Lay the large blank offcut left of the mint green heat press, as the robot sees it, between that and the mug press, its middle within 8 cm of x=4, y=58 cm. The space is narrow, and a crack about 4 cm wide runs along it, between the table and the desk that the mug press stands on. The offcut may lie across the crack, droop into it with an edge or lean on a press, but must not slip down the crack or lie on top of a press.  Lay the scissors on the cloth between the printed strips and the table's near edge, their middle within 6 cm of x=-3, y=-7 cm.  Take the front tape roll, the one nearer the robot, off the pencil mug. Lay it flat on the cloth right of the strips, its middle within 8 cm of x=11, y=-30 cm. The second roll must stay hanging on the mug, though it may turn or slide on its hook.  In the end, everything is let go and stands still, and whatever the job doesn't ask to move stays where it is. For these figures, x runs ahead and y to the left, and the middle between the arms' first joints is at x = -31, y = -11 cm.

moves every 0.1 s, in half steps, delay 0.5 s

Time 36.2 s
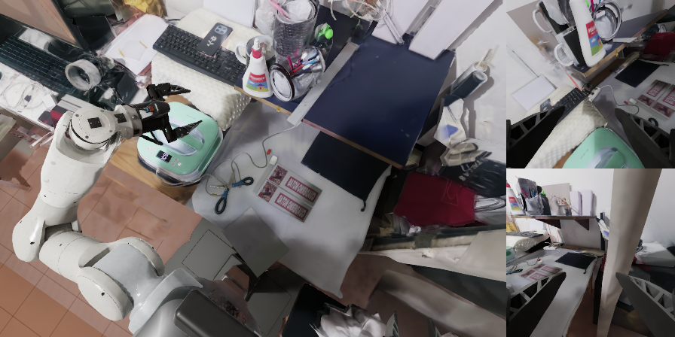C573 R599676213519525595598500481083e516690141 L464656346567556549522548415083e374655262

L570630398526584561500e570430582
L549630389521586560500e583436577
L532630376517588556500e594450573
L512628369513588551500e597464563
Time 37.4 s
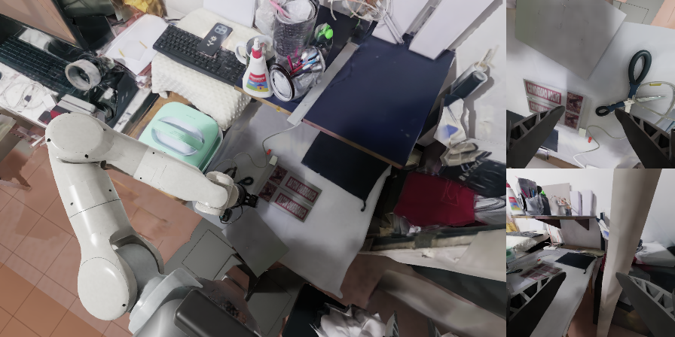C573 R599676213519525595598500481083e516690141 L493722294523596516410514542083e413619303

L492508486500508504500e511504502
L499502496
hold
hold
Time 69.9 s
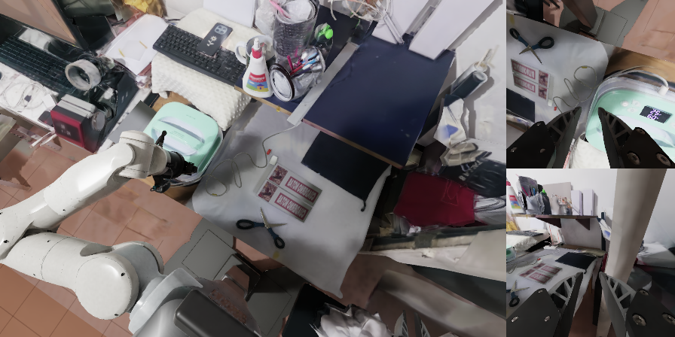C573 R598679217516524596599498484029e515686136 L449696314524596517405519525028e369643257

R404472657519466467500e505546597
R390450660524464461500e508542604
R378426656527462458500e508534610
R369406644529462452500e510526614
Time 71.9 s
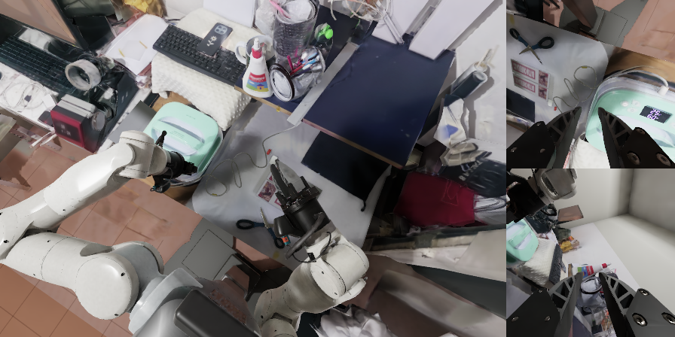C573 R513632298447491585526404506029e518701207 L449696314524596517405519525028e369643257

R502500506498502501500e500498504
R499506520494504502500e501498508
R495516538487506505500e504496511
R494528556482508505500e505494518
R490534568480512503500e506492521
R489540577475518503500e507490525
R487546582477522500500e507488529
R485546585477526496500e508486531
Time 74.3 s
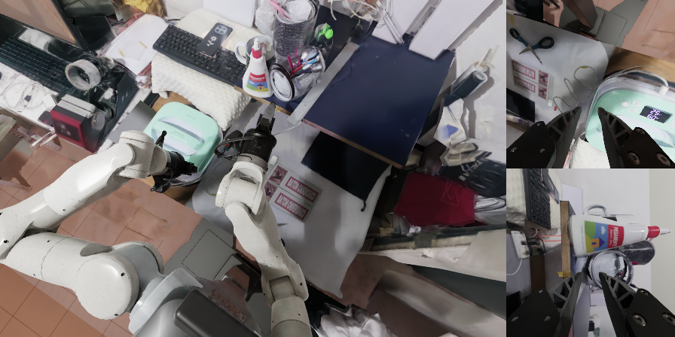C573 R514645342530506595506400504029e523690227 L449696314524596517405519525028e369643257

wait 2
R504500509500500500494
R505502519500500500494
R507502523
R506502521e525484516
R505500519e532484516
R506498517
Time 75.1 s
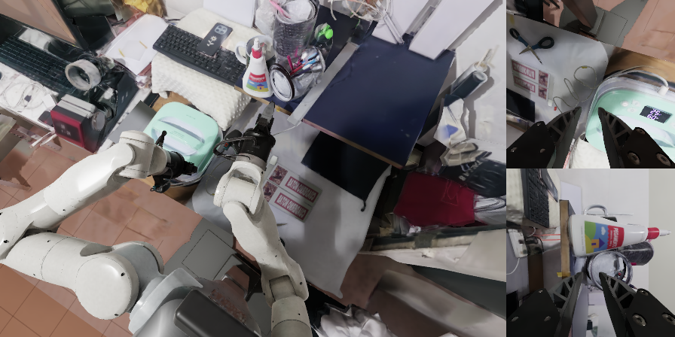C573 R515645342531505595505400504026e523690228 L449696314524596517405519525028e369643257

R506500515
R506502515500498500500
R503500514
R502502512e516492507
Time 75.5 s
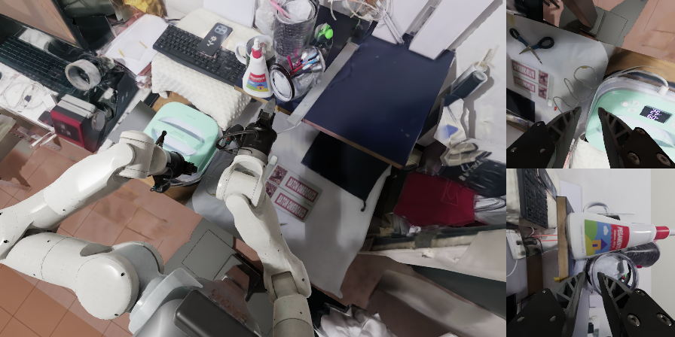C573 R516645347531505595505400504023e525688230 L449696314524596517405519525028e369643257

R502500510e516490509
R505498507501500497500
R501502504501500497477
R501504502499500498477
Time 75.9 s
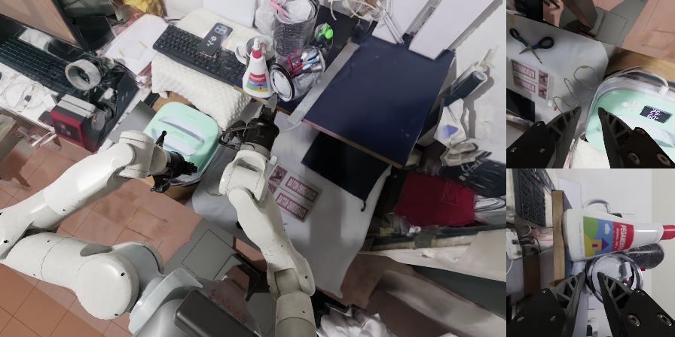C573 R517645350531505595505400504023e527686232 L449696314524596517405519525028e369643257

R500504500498500501490
R500502500500500500494
R500502500500500500494
R500502500500500500494
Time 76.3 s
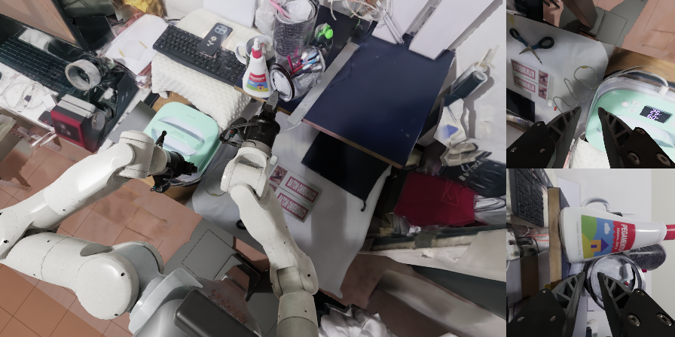C573 R517645351531504595504400503011e529685233 L449696314524596517405519525028e369643257

R502492499
R503480497
R505470496
R501476497
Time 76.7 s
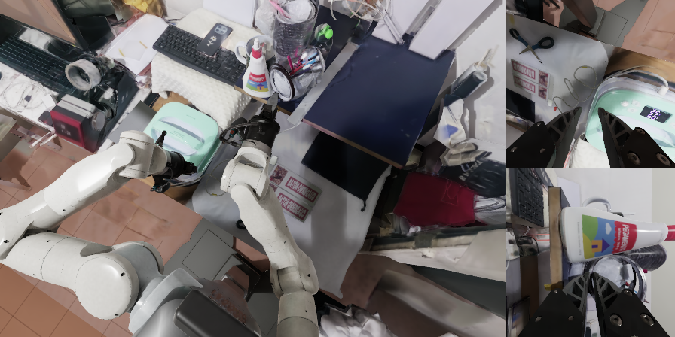C573 R517645351530504595504400503007e529685233 L449696314524596517405519525028e369643257

R500488500
R498494501
R497494499
R497494499
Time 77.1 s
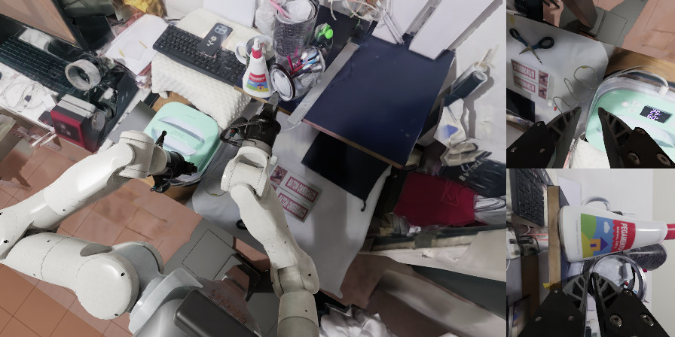C573 R518643351531505595504400504007e529684234 L449696314524596517405519525028e369643257

R497494499
R498496501
R498496501
hold
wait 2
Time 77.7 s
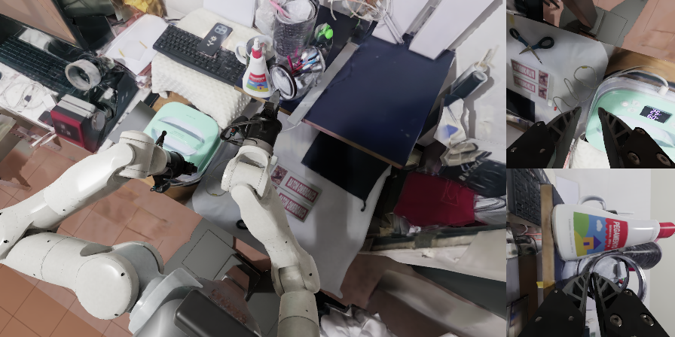C573 R518642351531504595504400503007e530684234 L449696314524596517405519525028e369643257

R495500493498498501494e500504496
R482500475498492501494e501516485
R465500449501484502494e500530466
R454504425499478503494e500542451
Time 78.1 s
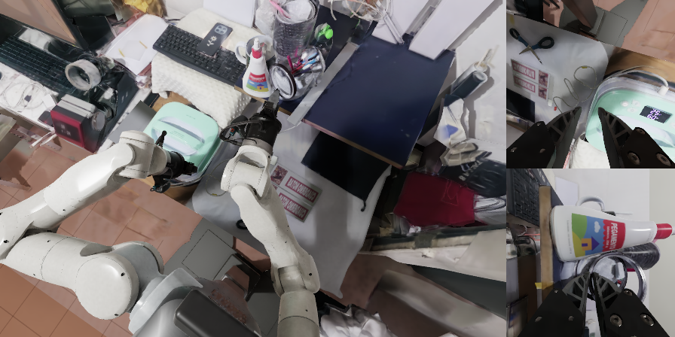C573 R518641351530504595504400503007e530684234 L449696314524596517405519525028e369643257

R448502409498474501494e499546441
R453494400500474500494e497544437
R462494401501478502494e496538439
R472492416503484501494e496530450
R482496447500490500494e496518467
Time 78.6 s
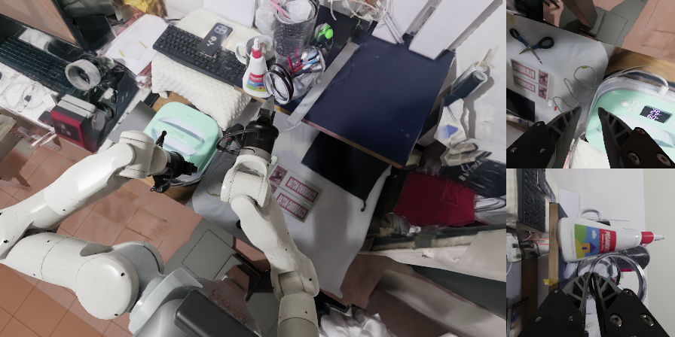C573 R512641342521505598504400504007e529688228 L449696314524596517405519525028e369643257

R493502477e499508485
R498502494
hold
hold
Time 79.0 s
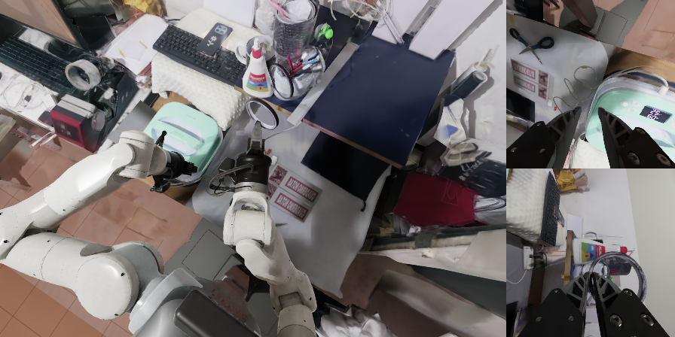C573 R504639323505504600503400504007e529695219 L449696314524596517405519525028e369643257

hold
hold
hold
hold
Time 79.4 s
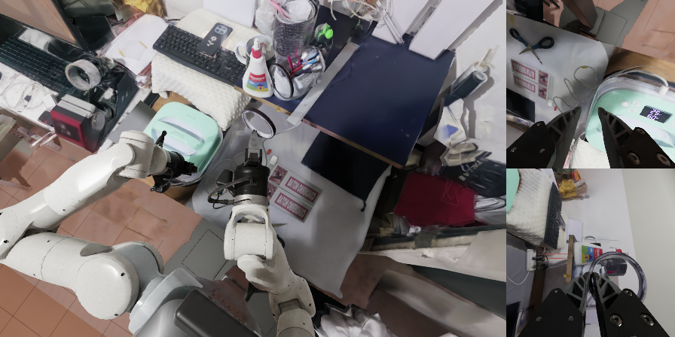C573 R503639320503505600503400505007e529697216 L449696314524596517405519525028e369643257

R503508501e502502495
R506522504497500503494e507504491
R509542507490498506494e512504487
R517562511484498508494e519506482
R526582512480498510494e524508474
R531598509475498514494e528508468
R540612504472500517494e533508464
R549622498469500518494e537506458
R554632490467502521494e540506453
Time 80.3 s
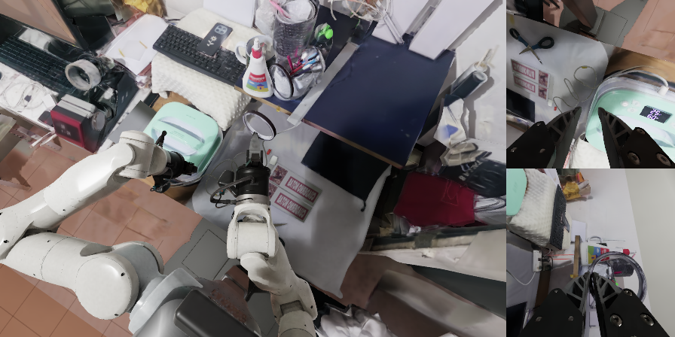C573 R504646321501511599506401511007e531698213 L449696314524596517405519525028e369643257

R561636481466506524494e543502449
R566638470463508527494e544500447
R572634459463510527494e545496444
R577628449464512529494e546492442
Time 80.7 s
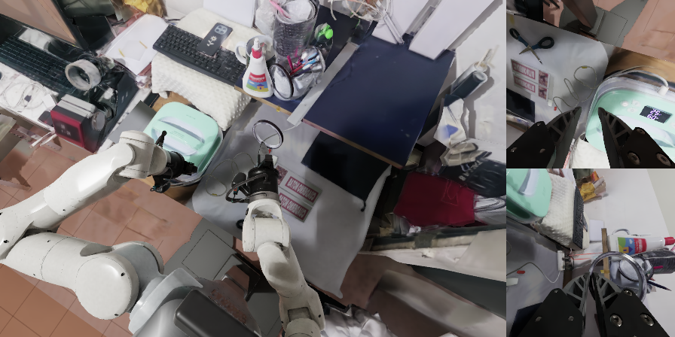C573 R510669322496530595517406531007e538699206 L449696314524596517405519525028e369643257

R578622440464514529494e544488440
R582612434464518529494e544484440
R582600428467520530494e542480441
R582586424468522529494e542476441
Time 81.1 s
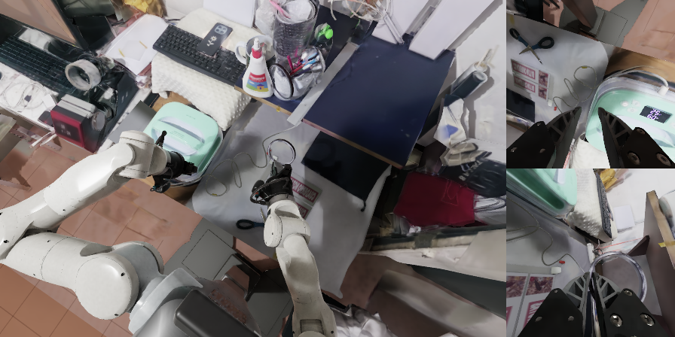C573 R520693317492550586533420549007e545699197 L449696314524596517405519525028e369643257

R579574422470524529494e541472444
R576558424473524525494e536470448
R573548427475524525494e533468451
R568536431479524523494e530468456
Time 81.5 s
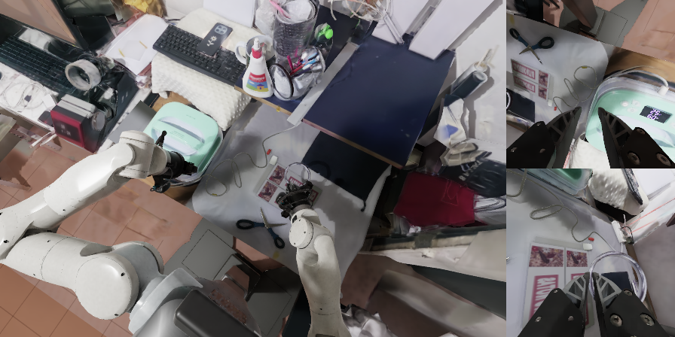C573 R537720303485570570557448564007e556695183 L449696314524596517405519525028e369643257

R564526437480522521494e527468460
R555518442483520517494e523470465
R550510451487518516494e521472471
R542506458488516513494e517474476
